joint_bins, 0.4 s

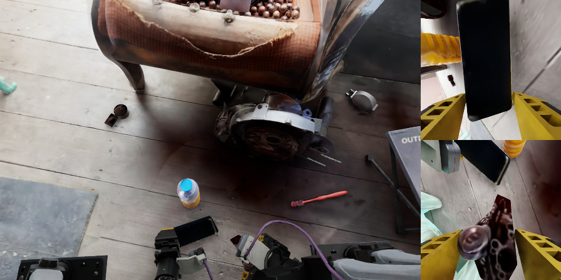R joints 95 86 20 0 12 35, 13 -114 120, 18 42 -89, 85 -52 -8, 75. L joints -101 123 45 -19 -43 -19, 63 107 70, 68 -4 -73, -73 -11 -68, 69. Camera 68 16 867, 36 -4 -93, -5 -100 2

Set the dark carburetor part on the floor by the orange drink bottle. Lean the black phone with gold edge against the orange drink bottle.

127 141 131 137 130 127 95 135 135 133 138 123 142 77
